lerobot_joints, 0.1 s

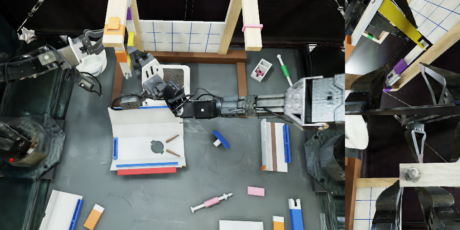R joints -10 35 -5 60 -46 -139, 236 156 209, 73 69 -4, 2 4 100, 17. L joints 60 -25 63 44 -47 102, 255 198 266, 49 -87 -3, 61 37 -70, 59. Camera -183 23 836, 36 2 -93, 5 -100 0
{"right_j1.pos": -9.8, "right_j2.pos": 34.9, "right_j3.pos": -5.4, "right_j4.pos": 59.5, "right_j5.pos": -46.3, "right_j6.pos": -138.5, "right_grip.pos": 29, "left_j1.pos": 59.6, "left_j2.pos": -24.8, "left_j3.pos": 62.6, "left_j4.pos": 44.4, "left_j5.pos": -47.5, "left_j6.pos": 102.4, "left_grip.pos": 98}

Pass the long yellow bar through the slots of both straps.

{"right_j1.pos": -9.3, "right_j2.pos": 34.8, "right_j3.pos": -5.2, "right_j4.pos": 59.6, "right_j5.pos": -46.9, "right_j6.pos": -138.4, "right_grip.pos": 4, "left_j1.pos": 59.6, "left_j2.pos": -24.8, "left_j3.pos": 62.6, "left_j4.pos": 44.4, "left_j5.pos": -47.5, "left_j6.pos": 102.4, "left_grip.pos": 100}
